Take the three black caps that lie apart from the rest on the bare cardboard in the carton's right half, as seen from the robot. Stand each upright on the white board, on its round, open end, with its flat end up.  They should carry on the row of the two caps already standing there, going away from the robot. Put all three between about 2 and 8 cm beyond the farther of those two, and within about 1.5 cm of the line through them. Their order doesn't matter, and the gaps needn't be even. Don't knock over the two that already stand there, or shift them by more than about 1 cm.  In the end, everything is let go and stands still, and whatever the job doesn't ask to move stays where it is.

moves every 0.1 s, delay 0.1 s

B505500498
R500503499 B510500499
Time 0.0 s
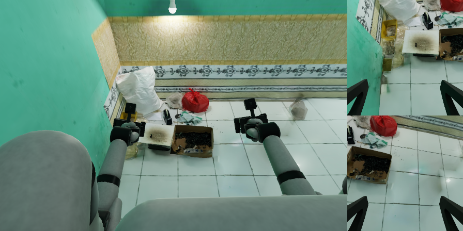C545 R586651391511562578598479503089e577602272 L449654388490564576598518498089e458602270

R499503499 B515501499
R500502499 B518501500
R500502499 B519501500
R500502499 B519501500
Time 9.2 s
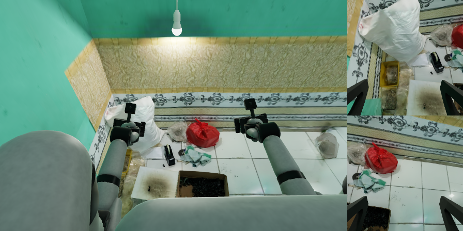C545 R583651388513562577598479501089e571602269 L446654388492564576598518496089e452602269

B519502500
B519502500
B519502500
B519502500
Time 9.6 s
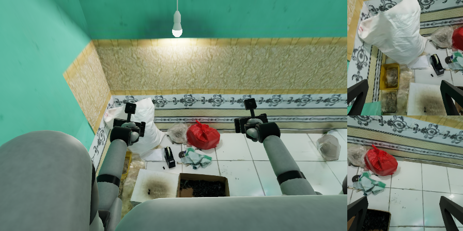C546 R586653389512562577598479502089e575605270 L449656388491564576598518497089e456605269

B519502500
B518502500
B518502500
B518501500
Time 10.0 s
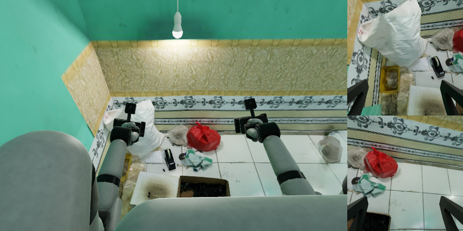C545 R585650391511562578598479503089e576601272 L448653389490564576598518497089e457602270

B519501500
B519501500
B519502500
B519502500
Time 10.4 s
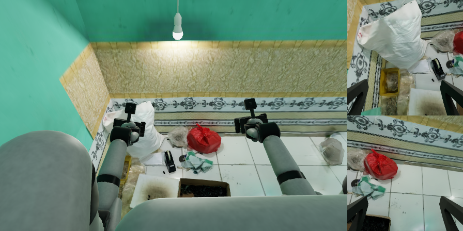C545 R582652392511562578598479503089e574603273 L445654389490564576598518498089e455603270

B519502500
B519502500
B519502500
B519502500
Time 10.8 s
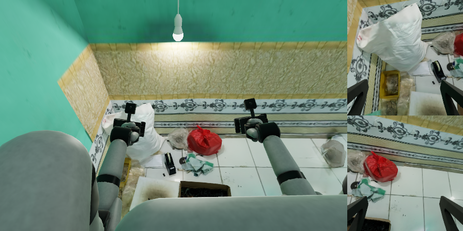C545 R585651386512562577598479502089e574602267 L448654385491564576598518497089e455603266

B519502500
B519502500
B513501500
B508501500
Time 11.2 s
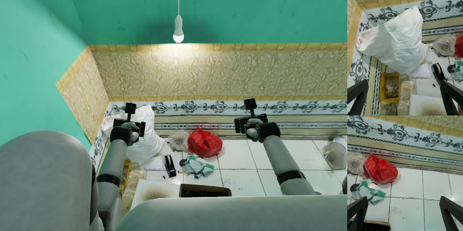C546 R581652387512562577598479502089e571603266 L445655385491564576598518496089e452603266

hold
hold
hold
hold
R499513493498500500460 L500514500496500500500
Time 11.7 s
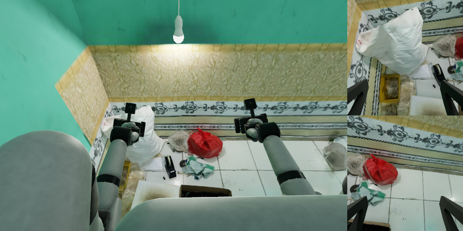C545 R584652388513562577598479501089e572603268 L447655387492564576598518496089e454603270

R497526486497500501460 L500527499492500500500
R496536480496500502466 L503532499490501499500
R497526485497500501486 L506516502494502499500
R496522488498500501500 L504515504495501499500
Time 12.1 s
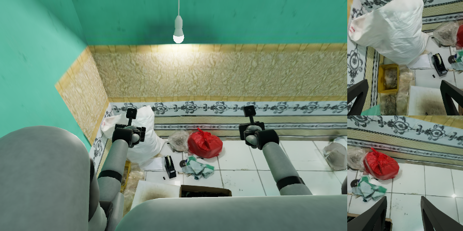C545 R584663381512566574598481501039e572604266 L446666386492573568598517494089e455600275

R495524488498499501500 L503523503493501499500
R494530484497499501500 L504531500491501499500
R496523487 L503516503495501499500
R494524487497499501500 L503514504496501499500
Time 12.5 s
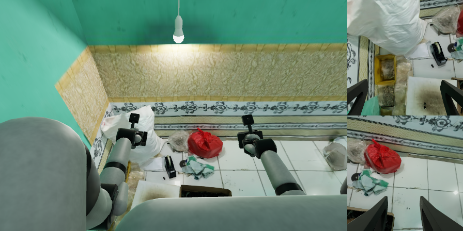C545 R583672376511569572598482502039e570605264 L447677384493580559598515491089e458595283

R494527487498499501500e490504498 L501519506495500499500
R494532485497499502500e491515494 L503528502492500499500
R496520490498500502500 L508514504496501498500
R498525488497500501500 L510513510498502498500
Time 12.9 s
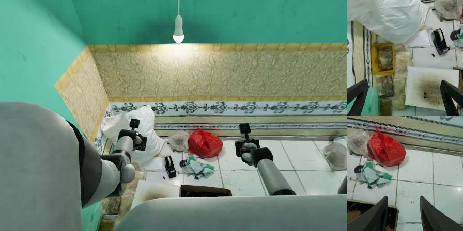C545 R580681371509571570599484504039e568608262 L446685384492585552599514491089e462589294

R499530486496500500500 L505522502496502499500
R498523490 L511523501495502498500
R499528487497500501500 L512527498495501497500e511524505
R499522491 L503521499495500499500e509521505
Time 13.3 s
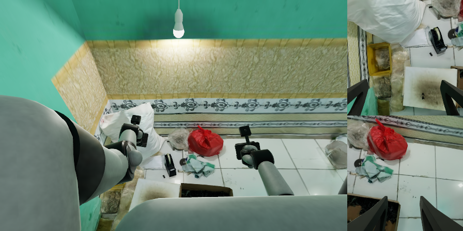C545 R582681369509573568599484504039e570609259 L448685384494588547599513489089e468586297

R498515494 L505512503
R497520492499500501500 L506514504499501499500
R497517493 L503512503498501499500
R497525489497500501500 L502522498496501499500
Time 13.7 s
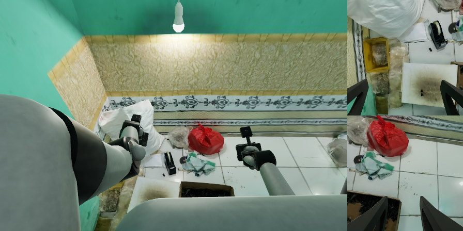C546 R583678365508574567599485505039e574608255 L451681382494590544599511490089e472583297

R498521490497500501500 L502517501496501500500
R497527488497499501500 L502523498496501500500
R497521492 L502517503496501500500
R498515494 L502512501497501499500
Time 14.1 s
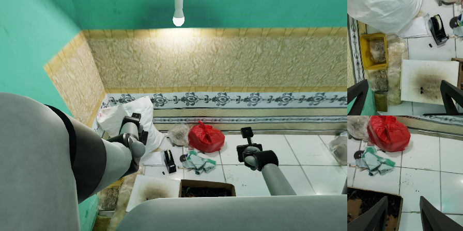C545 R582678365508576564599485505039e572610255 L450681386495592539599511488089e470582302

R496522492498500501500 L503518499498501499500
R497518493 L502515500497501500500
R496525490497500502500 L503523497496501499500e503527500
R497520492 L501518501497501499500e503524502
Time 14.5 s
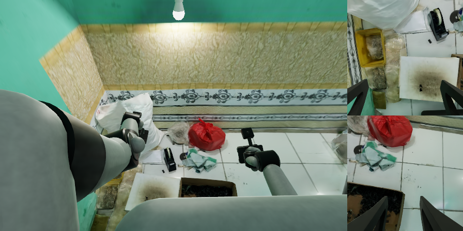C546 R583677360507577563599487506039e576612250 L452680382495594535599510488089e473582300

R498528487497500501500 L503523499497500499500
R498520492 L503521498496500499500
R499514495 L503514500
R498521493498500501500 L502517500498501500500
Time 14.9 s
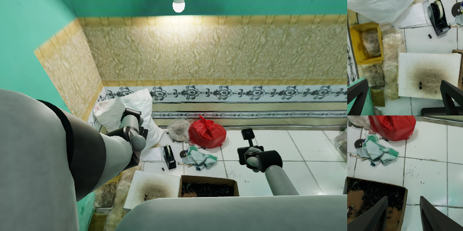C545 R581676358505579561599488508039e576612250 L451678381495595532599509489089e472581301

R499517493 L502514500497500500500
R498525490498500501500 L502522498496501499500
R499520492 L502517502497501499500
R499528488497500501500 L502524498497501500500
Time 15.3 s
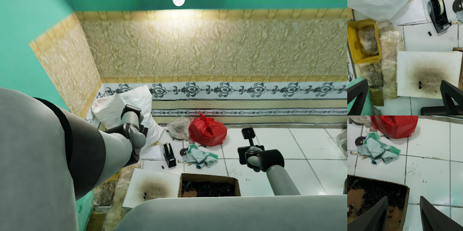C545 R575673355506580560599489505039e569611247 L448675384497596528599508485089e466578304

R500521492 L501518500497500500500
R501513496 L501512499
R500519494498500501500 L501517499498501499500
R499517493 L501514500498501500500
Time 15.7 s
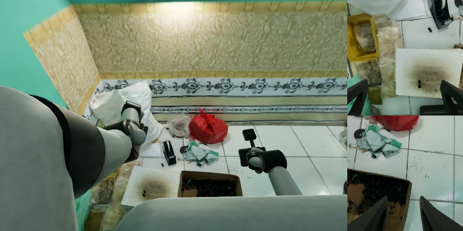C545 R578669352504581558599489507039e574609244 L450670381497597525599507486089e470575302

R498525490498500501500 L501523497497501500500
R499520493 L501519499496500500500
R499528488497500501500 L501523498496500499500
R500520493 L500516503
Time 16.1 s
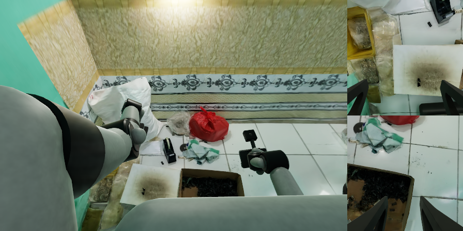C546 R582671347503583556599490509039e581611241 L455673375497598520599506487089e475576299

R500513496 L501510502
R499519493498500501500 L501517500497500500500
R497530488497500501500 L501525497498501500500
R498526490 L501523499495500500500
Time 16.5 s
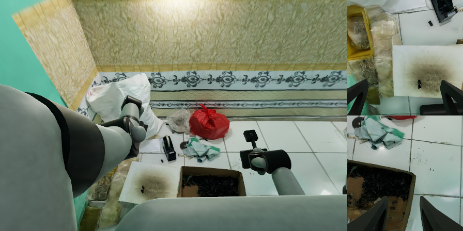C545 R575665345504584555599491507039e572606240 L447665379497598520599506485089e468571302

R497530488496500501500 L502527496496501499500
R499520494 L502520501496500499500
R501512497 L501510503
R500519495499500501500 L501517502497500500500
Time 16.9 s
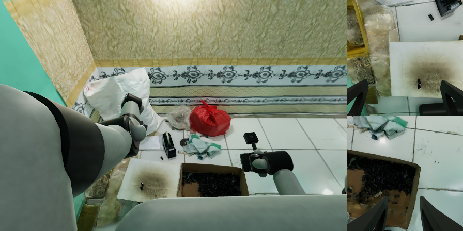C545 R575667346503586551599492507039e574611242 L449667381498599514599504485089e469574307

R498533488497499501500 L502527498498502500500
R498526491 L502525497496501499500
R497529489497500502500 L502530495494500499500
R498520495 L501521498497500500500
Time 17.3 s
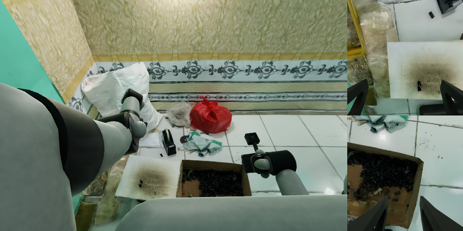C545 R572667342501587549599493510039e573611239 L446667377498599511599504485089e467573305

R499527492498500501500 L502525499496500500500
R496534489497499501500 L503529498
R497528489497500501500 L503524499497500499500
R496529489497500502500 L503527497496500499500
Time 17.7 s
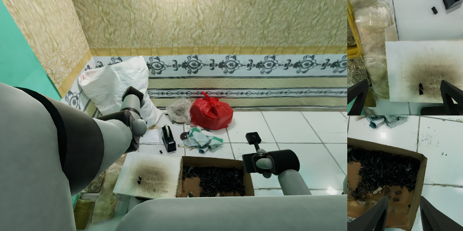C545 R574667338501589546599494509039e575612238 L449666377499600508599503485089e469573306

R497520495 L501519500
R499527492497500501500 L501524498497500499500
R498533490497500501500 L501529498497500499500
R496541486496499502500 L501536494498501499500
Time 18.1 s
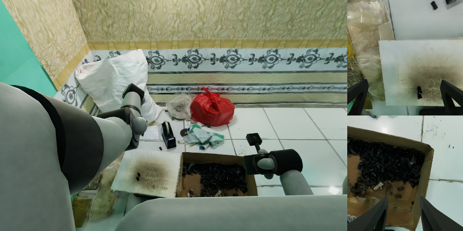C546 R574663334500589545600495509039e576611234 L451662376499600506599502484089e471571305

R496529489497499501500 L501527495496500500500
R498515495 L501515498
R498520496499500501500 L500519499
R499532491497500501500e505521497 L500527499499501499500
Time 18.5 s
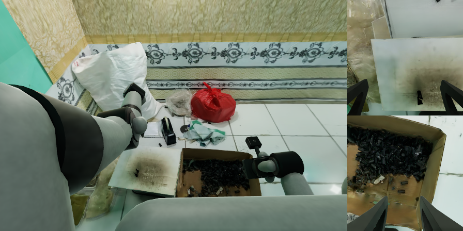C545 R573662333499591542599497510039e577610236 L452660377500600503599501484089e471570308

R498536489496500501500e505524496 L501532496498501499500
R501528492 L501527495
R499524493498500501500 L500516497
R500523492 L499507499
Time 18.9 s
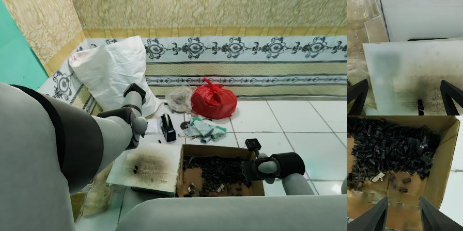C546 R572666327497592538600499510039e577610232 L452662373501600501599499483089e471570305

R499519494498500501500
R499516494
R498512497
R498510497
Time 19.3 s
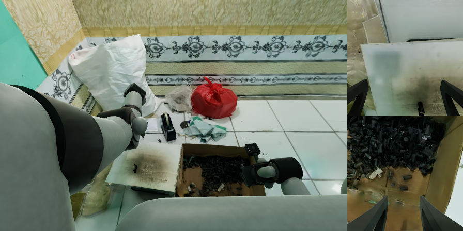C545 R568670329497593537600499509039e573609235 L448661376501600501599499483089e467570308

R498510497499500500500
R499509497498500500500
R499508498
R499508498
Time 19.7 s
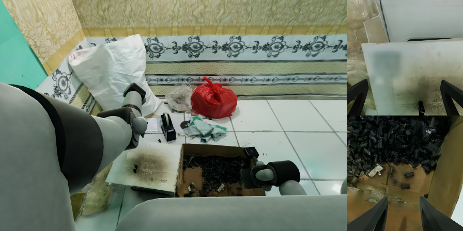C545 R568674327497594535600500509039e573609235 L448661376501600500599499483089e467570309

R499506499
R500503500
hold
hold
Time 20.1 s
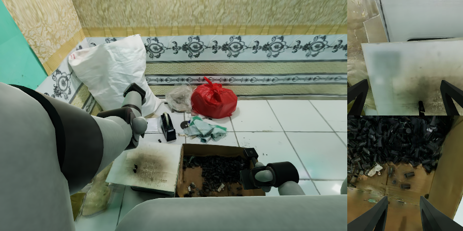C545 R568674327497594535600500510039e573609234 L448661376501600500599499483089e466570308

L498503499e499503499
L490507499502498499500e494509496
L477511501505497497500e488516491
L462520495506495497500e483523487
L453523492507496497500e477529480
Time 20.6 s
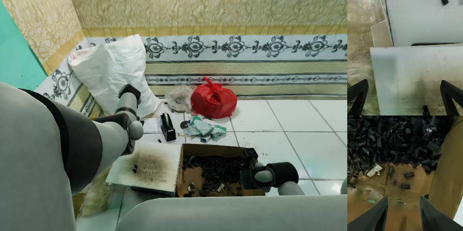C545 R568675327497594535600500510039e573610234 L439664376503600506599498487089e462575304

L449522491510497496500e473533474
L441518489512499498500e470535467
L440516482512501499500e468534461
L444510478513504500500e468531455
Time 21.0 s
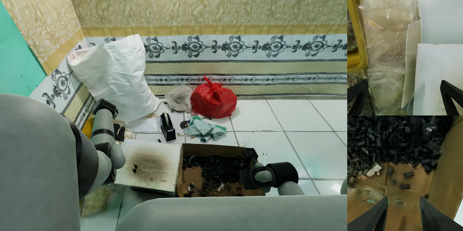C545 R568675327497594535600500510039e573609235 L418669373507597523599496488089e451588292

L450501477513508502500e468528450
L461495475512513503500e469522447
L478491474511517502500e470516445
L496488473509521502500e472511445
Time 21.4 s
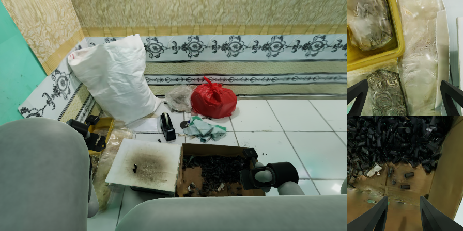C545 R568675327497594535600500510039e573609235 L403666365510591540595503470089e439597272

L514487472507524501500e475505446
L530488470505526499500e477500449
L543490468503527498500e480495454
L552493465502527497500e482492459
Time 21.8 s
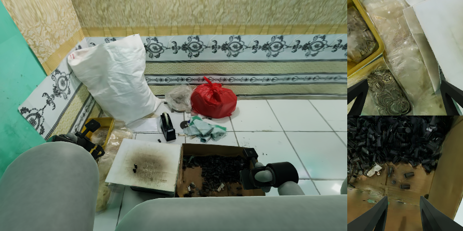C545 R568675327497594535600500510039e573609234 L415659355526587541578506438089e429598252

L556495464501526495500e485491465
L553497464499523495500e488490471
L545497468499519496500e491491478
L535496475499514496500e493493484
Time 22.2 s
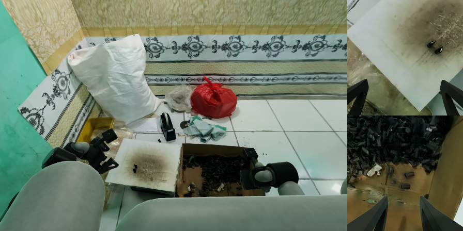C545 R568675327497594535600500510039e573609234 L436656342544585530554502416089e424595240

L521498484499508497500e497496490
L507499494500503499500e499498496
hold
hold
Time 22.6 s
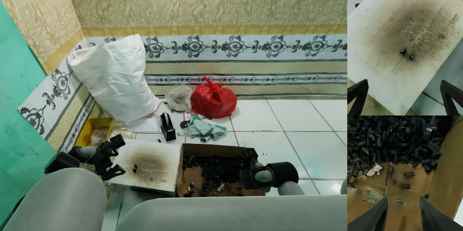C545 R568675327497594535600500510039e573609234 L442656338547584525548499413089e423593237

hold
hold
hold
hold
hold
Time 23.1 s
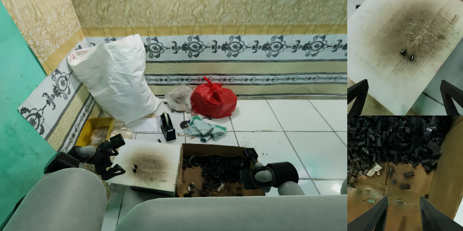C545 R568675327497594535600500510039e575609235 L442656338548584526548499412089e423593237

R500503500498492498486
R500506501496485496486
R502507502496482495494
R506507503496482494500
R504507503496481495500
